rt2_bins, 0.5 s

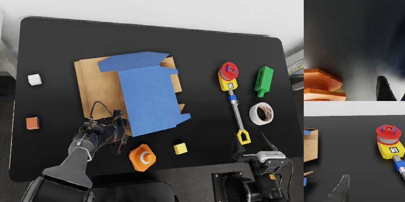R 169 -315 184, 93 -6 -35, -8 -100 -4, 100. L 248 74 52, 14 -58 -80, 97 -9 24, 32. Camera 163 197 850, 22 -27 -94, -12 -96 25

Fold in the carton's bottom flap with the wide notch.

0 136 152 130 133 186 162 105 149 127 140 128 126 128 248
